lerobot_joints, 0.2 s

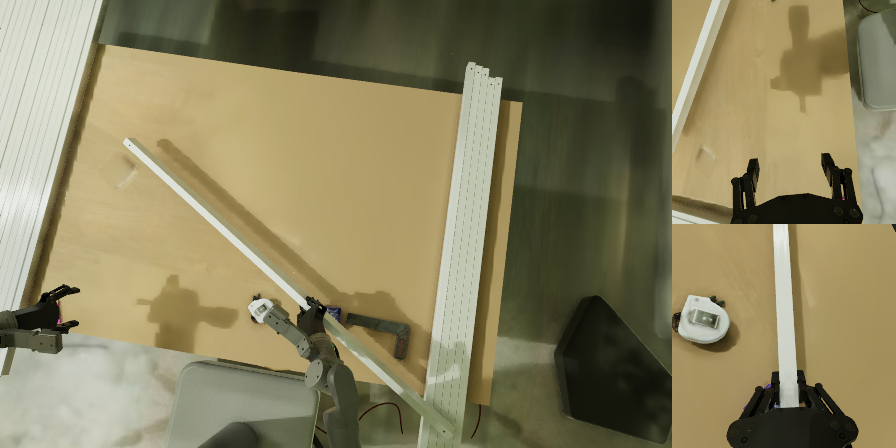R joints -3 39 -18 -112 -17 39 38, 439 -173 85, 60 33 -73, 78 -47 42, 18. L joints -23 109 53 -118 -28 -11 -32, 333 327 183, 38 -47 -80, -91 -3 -42, 71. Camera 360 -260 1466, 20 4 -98, 18 -98 0
{"right_j1.pos": -2.9, "right_j2.pos": 38.7, "right_j3.pos": -17.9, "right_j4.pos": -112.3, "right_j5.pos": -16.5, "right_j6.pos": 38.6, "right_j7.pos": 37.9, "right_grip.pos": 25, "left_j1.pos": -22.6, "left_j2.pos": 109.0, "left_j3.pos": 52.5, "left_j4.pos": -117.5, "left_j5.pos": -27.6, "left_j6.pos": -11.4, "left_j7.pos": -31.5, "left_grip.pos": 98}

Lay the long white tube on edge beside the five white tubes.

{"right_j1.pos": -5.1, "right_j2.pos": 39.5, "right_j3.pos": -14.5, "right_j4.pos": -112.1, "right_j5.pos": -15.1, "right_j6.pos": 38.4, "right_j7.pos": 37.2, "right_grip.pos": 0, "left_j1.pos": -22.5, "left_j2.pos": 109.0, "left_j3.pos": 52.5, "left_j4.pos": -117.5, "left_j5.pos": -27.6, "left_j6.pos": -11.4, "left_j7.pos": -31.5, "left_grip.pos": 100}
